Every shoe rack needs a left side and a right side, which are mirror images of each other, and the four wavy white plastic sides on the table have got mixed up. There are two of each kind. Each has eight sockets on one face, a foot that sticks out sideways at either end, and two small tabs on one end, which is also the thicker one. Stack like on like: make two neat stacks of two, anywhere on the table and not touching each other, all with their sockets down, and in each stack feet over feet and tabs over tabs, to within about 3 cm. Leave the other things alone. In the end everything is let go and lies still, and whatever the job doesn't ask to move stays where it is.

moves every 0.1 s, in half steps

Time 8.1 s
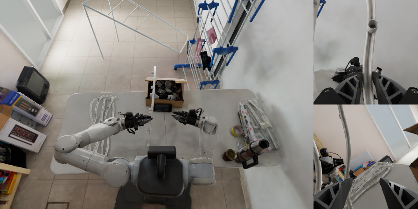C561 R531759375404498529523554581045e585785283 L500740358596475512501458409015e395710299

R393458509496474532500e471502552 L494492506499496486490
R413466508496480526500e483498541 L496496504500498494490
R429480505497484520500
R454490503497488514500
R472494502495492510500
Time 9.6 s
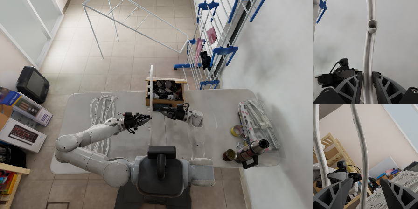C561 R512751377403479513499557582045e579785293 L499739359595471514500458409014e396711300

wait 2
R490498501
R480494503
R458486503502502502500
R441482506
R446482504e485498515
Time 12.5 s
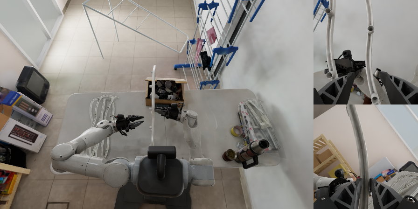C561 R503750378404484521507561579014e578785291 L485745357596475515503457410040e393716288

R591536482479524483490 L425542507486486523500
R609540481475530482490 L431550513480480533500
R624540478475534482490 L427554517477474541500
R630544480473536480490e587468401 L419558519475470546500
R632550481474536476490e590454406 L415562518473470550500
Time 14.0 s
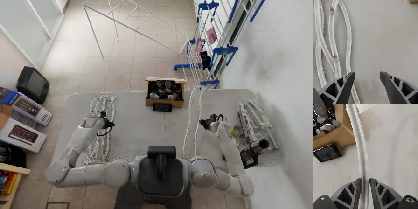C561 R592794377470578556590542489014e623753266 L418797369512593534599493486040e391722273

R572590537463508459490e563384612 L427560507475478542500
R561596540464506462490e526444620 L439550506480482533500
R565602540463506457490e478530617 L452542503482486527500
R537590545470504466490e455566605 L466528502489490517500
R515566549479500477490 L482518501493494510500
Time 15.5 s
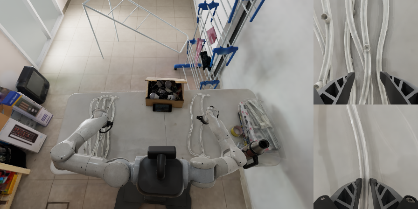C561 R606823389507596526597500477014e621752298 L405807370483597518599517500040e393714292

R498506500 L498510502
R498510498 L496520504
R498518496 L492544505
R498522496498500502490e508482507 L489560507
R498524496e509478509 L488554503
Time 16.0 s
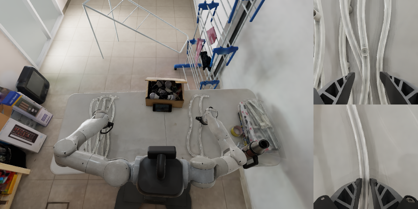C561 R605826389505597525597501477014e621751299 L404816372484597518599516500040e394714297

R508516499 L488540503e512488533
R504514498 L492528505e512484529
R502512500 L492520505
R500508498500500500523 L496510504502500500460
R500504498500500500523e506488502 L498506498500500502460
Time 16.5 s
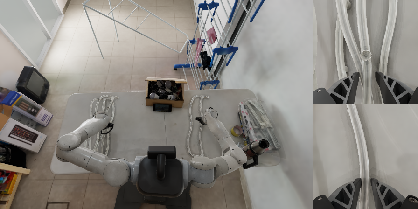C561 R606829389505597525597501477025e622750300 L403822373483597519599517500020e396713302

R500502498500500500518e506488502 L498502498500500500475
L500502498500502500487
L500502498500500500487
L500502498500500500487
hold
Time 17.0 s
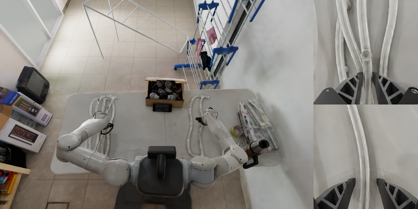C561 R606829389505597525597501477035e622749300 L403822373483597519599517500014e396713302

R500488496 L500492498
R501478492 L500484498
R499446490 L500464504e497484490
R497420486 L500448506e495480484
R498404494e525448492 L500438506
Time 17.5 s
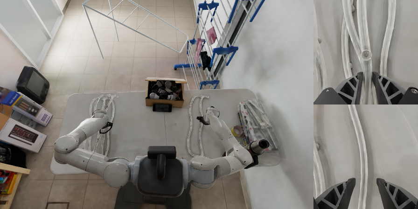C561 R605817386505597524597501477035e625743298 L402815372483597518599517499014e395710299

R500404500e520450497 L502436504
R502430504 L504452504
R500456504 L503466508
R498480502 L502484504
R502492502 L502492506e502490504
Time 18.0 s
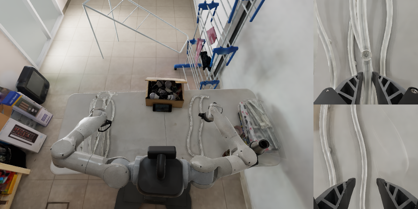C561 R605805386506597525597500477035e628737297 L403807372483597518599517499014e394710294

L502496504e504490506
L500494506
L500496504
L502496504
hold
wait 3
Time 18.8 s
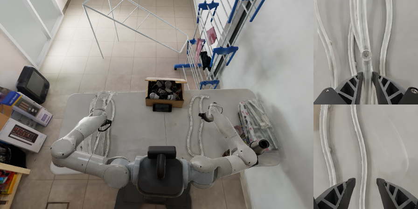C561 R605805386505597525597500477035e628737297 L403806373483597519599517499014e394709295

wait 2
L506496498500502498490
L514492499502504494490
L532482498507508486490
L548472497511512481490
R492496499502496502509 L570458499516516473490
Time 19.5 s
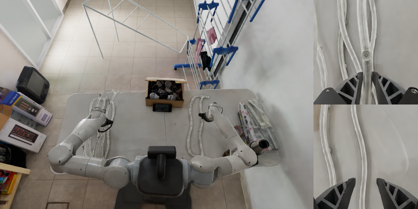C561 R605804386505597526597501478037e628736297 L411802372496597525600506493014e392713287

R484492501504494504509 L586450496518520467490e491556429
R466482500507486509505e509476489 L598442496523522461490
R450476499511478511500e513472483 L601442493523524459490
R432464500517468515500 L603442491523526459490
R412458498521462521500 L601440493525526460490e509546456
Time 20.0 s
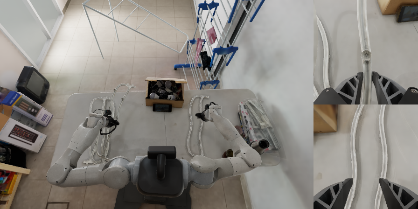C561 R595798387491594534599511494044e630732294 L434789371532587539594478473014e391726272

R398448495524456526500 L599444492525524460490e508536466
R388442497526448528500 L597446492523524461490
R386440497526446528500 L591448490523526461490
R386440497526448530500 L589452490525526462490
R384438498528448530500 L585458488523526461490
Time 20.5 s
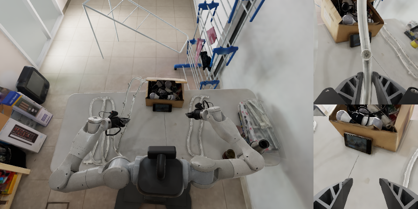C561 R563781387447574542582532548044e631730291 L461773369572554543568455442014e393730267

R382438498528446530500 L585460486522528463490
R384434500528446530500 L579462489524526464490
R386436502526448530500 L577462489524526464490
R386436502526448530500 L575466489522526463490e492424584
R386436502528446532500 L573466489524528466490
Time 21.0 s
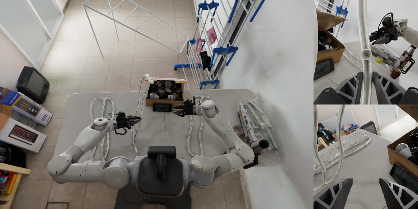C561 R536766386416549524543532585044e626738302 L481761367593519532537453420014e391721278

R398442503524452528500 L571476487522528467490
R408450502521458523500 L567478486520526467490
R426458503517466519500 L555482488518522473490
R440468502513474515500e449524551 L545484493516518477490
R462480503509484511500e464520532 L528488498511512485490
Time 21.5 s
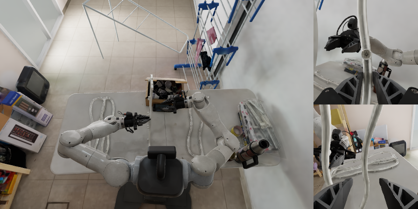C561 R513753386404528497503519598044e613745319 L498754363599487510505465406014e398710307

R476484502505490508500 L518494499507506492490
R492494503502496504500 L508498501e511492519
R494498500 Le507490512
hold
R496502498
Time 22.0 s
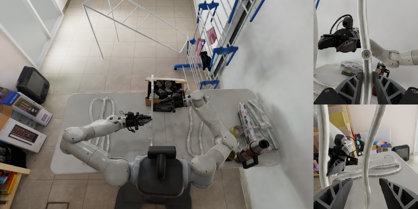C561 R512752386403525495499517599044e610746321 L500753363598484508502467406014e401710311

hold
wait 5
R490504499
R482506499
R462512494502498500500
R448518493
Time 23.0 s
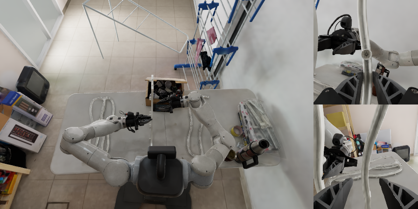C561 R506753386403525495499516599044e608747322 L500753363598484508502467406014e401710311

R452516493
R466512496 Le507488511
R476508498 Le509486511
R478508497
R488504499498500500460
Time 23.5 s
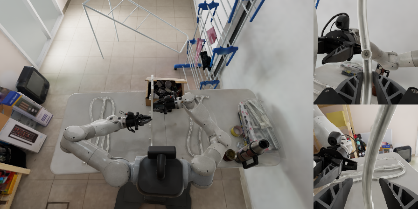C561 R498756385403525494498516599037e604750324 L500753363598484508502467406014e401708312

R498502500498498500460
R502500502500500500471
R500500498500500500487 L498500504
R500498498500500500487 L498498504
R502498498500498500487 L500498504
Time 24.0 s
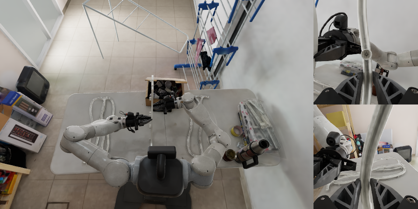C561 R498756385403525494498517599015e604750325 L500753363598484508502467406014e402708312

L500500504500500500527
L498500504500500500527
L498500500500500500521
L502500494
L502500494
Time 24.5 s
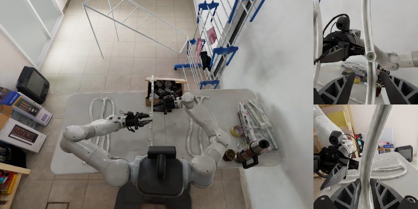C561 R498756384403525493497517598015e604750325 L500753364598484509503467406040e401708312

L500502496
hold
L488502497
L478504497
R504500500502500496490 L448510499
R510500499505498492490 L424514497
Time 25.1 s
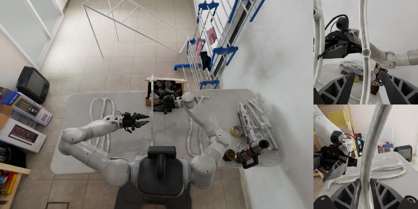C561 R499756385404526493498516599015e604748325 L493754362598483507501467406040e400709309

R524498498511492481490 L418522499503502508500
R534496496514486471490 L426526499509506515500
R546490497520484463490 L438534504518512525500
R552492497523482459490e507444520 L446544504526516538500
R558494498525478458490e505440518 L443548508531524544500
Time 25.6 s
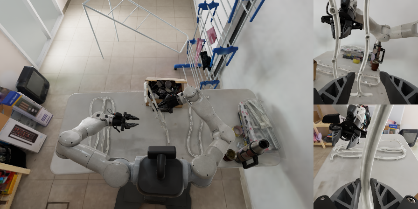C561 R509756383418555487486502599015e606737329 L476764361600506494495481402040e398707305

R558498498525478460490 L437550508533528548500
R562506500527478460490 L433554512535528550500e513478517
R564512500527476460490 L431552511533530548500e513480517
R566520500527472462490 L429550513533532546500
R568528500528470466490e516448493 L429550515533534546500
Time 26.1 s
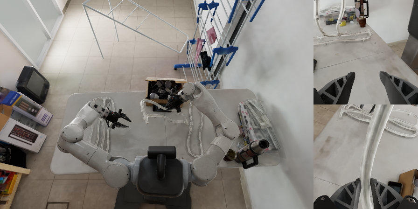C561 R526759383445583488461488591015e608725331 L458778362582552476470503405040e402701311

R572542501528470468490e523456485 L425552515531536544500
R578548503528468468490 L421550515529538544500
R578558501524464470490 L417552517529540544500
R580564501524464472490 L417550519529542542500
R580574503524462474490e528490472 L413550518527542542500
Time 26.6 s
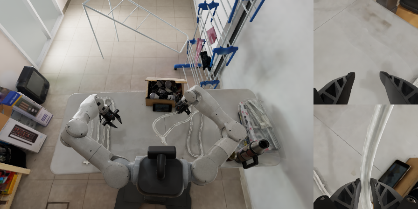C561 R546773385472596498430481569015e614720326 L436793366542586472434507425040e407697315

R580582503522460475490e528492470 L411548518525542540500
R584584506522460475490 L413548518525544540500e485522489
R582586505522460475490 L412550520526546538500e477532482
R580594503520460477490 L423548519522540532500
R580600503520458477490 L427542515518538529500
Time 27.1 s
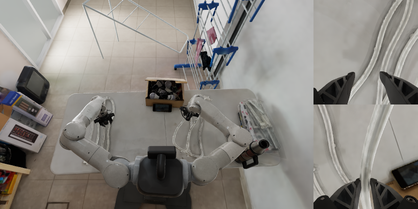C561 R567795389492599514407488533015e620722318 L412805372498599485410492458040e404701313

R578598501515462479490 L441534514515530523500
R570596499513466481490 L455530511513524517500
R556580502511474487490 L472520506509516513500
R544570497507480490490 L484512501504508506500
R530546500505486492490 L494506502
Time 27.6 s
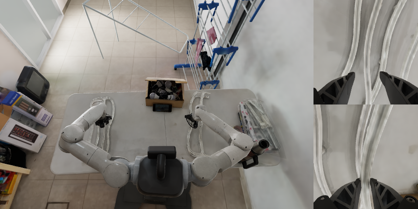C561 R582814391500597525400498507014e624727312 L402811374484599495406483472040e402704311

R520532495500492496490
R510516499
R506508496 Le504492504
R502504498 Le504492504
hold
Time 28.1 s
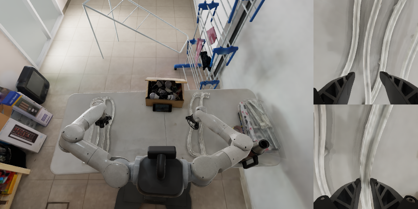C561 R583816390500597525400499504014e624727311 L402811374484599495405483472040e402703311

hold
hold
hold
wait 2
R500504500500502498490 L500510500
R502510500 L498520500
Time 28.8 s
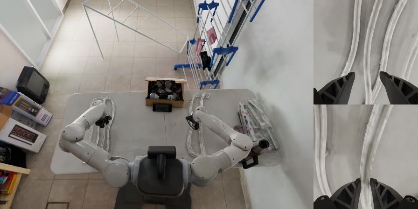C561 R584817390501597525400500505014e624728312 L402812374484599495406484472040e402704312

R500516500 L494542498500502502500
R500520502500502500490 L494556498502502504500
R498520502 L494550494
R498518500 L494538496
R500514500 L494528502e515502521
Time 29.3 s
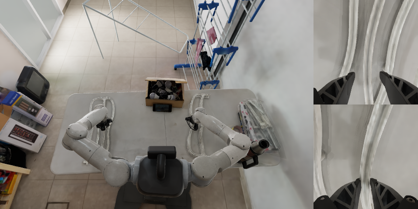C561 R584822391502597525400500506014e623729313 L401823374483598496406482472040e404708315

R498512500 L496524500e515498521
R498506500500502498523 L494510498498500500460
R498502500500502500523 L496504496498500500460
R496500500500500500518 L498502498500500500475
L500502498500500500487
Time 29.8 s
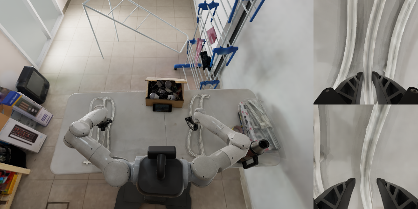C561 R584823391503597526400501507036e622730313 L400825374483598496406482472014e405708318

L500502498500500500487
L500502498500500500487
hold
R498488496 L500494498
R498476494 L500484498
R501442492 L500464500
R501416490 L502450502
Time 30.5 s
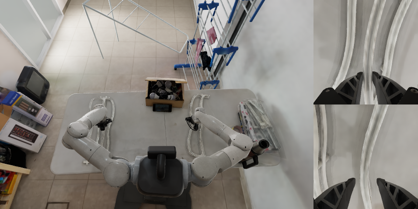C561 R584816388503597524400501507036e624727311 L400820374483598496406482472014e404705315

R498402498 L502442502
R498402500 L502438500e497464482
R500426504 L502452502e503470490
R502452506 L500468504
R502478504 L500486500
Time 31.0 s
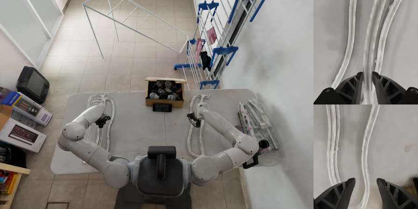C561 R583799387503597525400501507036e627722307 L400809374483598496406482472014e404699312

R502490504 L500494500
R502496502
R502496502
R502496502
R502496502
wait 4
L500500500500494500490
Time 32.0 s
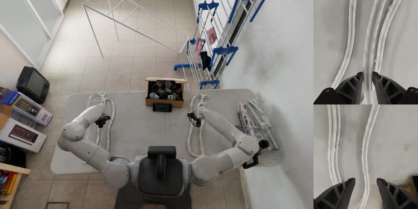C561 R583798388503597525400501507036e627722307 L400809374483598496406482472014e404699311

L500502502500488500490
L498502504502472500490
L498502504504460500490
L496502504504452500490
L498504504504446500490
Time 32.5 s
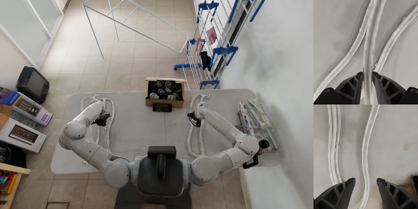C561 R583798388503597525400501507036e627722307 L401809374486599493420485441014e405699313

L496504506506444500490
L498502506506444500490
L500500506506444500490
L498502506504446498490
L498504506504446498490
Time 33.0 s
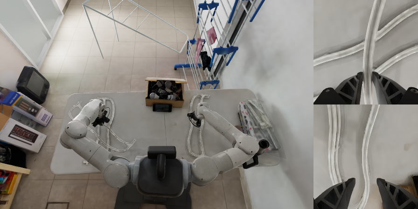C561 R583798388503597525400501507036e627722307 L401810375491599492460489409014e405700315

L494504504506444500490
L496502504506444498490
L496502504506444498490
L492502505504444500490
L492504503504444498490
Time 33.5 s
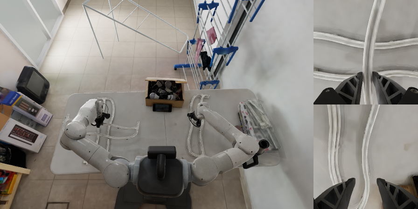C561 R583798388503597525400501507036e627722307 L400811376496600493511493401014e404703314

L490504503506444498490
L488504503506444500490
L488504505504444500490
L488504505504444498490
L484504503506444500490
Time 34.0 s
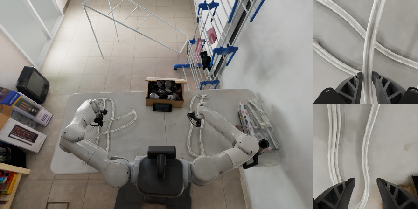C561 R583798388503597525400501507036e627722307 L398811377500600496555496417014e402705312

L482504503506444500490
L484506503504444498490
L480506503504444500490
L478506501504444500490
L478506501504444500490
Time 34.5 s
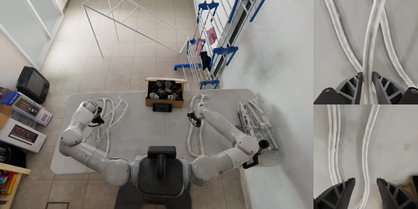C561 R583798388503597525400501507036e627722307 L393813377502600502592499460014e399711308

L476508500504444500490
L478510501504446500490e498508496
L478510499502450500490e500500502
L476508498502454502490
L482506501502468500490
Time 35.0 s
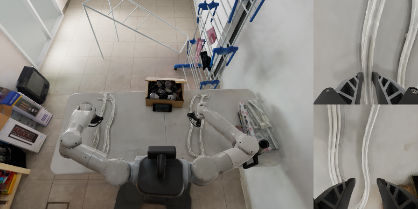C561 R583798388503597525400501507036e627722307 L388815378500600506600499505014e398713306

L488506497500482500490
L494502500500492500490e505488510
Le505486510
L496498502
hold
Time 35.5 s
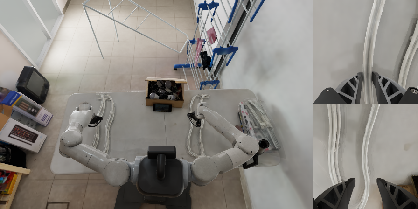C561 R583798388503597525400501507036e627722307 L387815377501600506599499511014e399712307

hold
hold
hold
hold
hold
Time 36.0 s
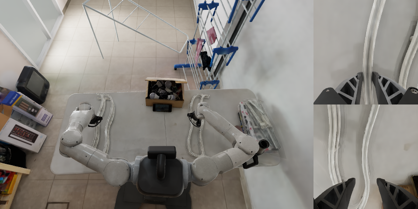C561 R583798388503597525400501507036e627722307 L387815377500600506599499511014e399712307

hold
L500508498
L500518498498500502490
L502524494
L502526496e514490525
L500524496e516486527
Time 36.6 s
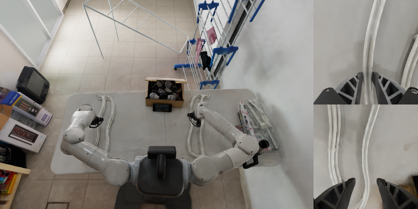C561 R583798388503597525400501507036e627722307 L387820377500600505599500510014e400712311

L496514500
L496508500498500500523
L500504498498500498523
L498502498500500500518
L498502496
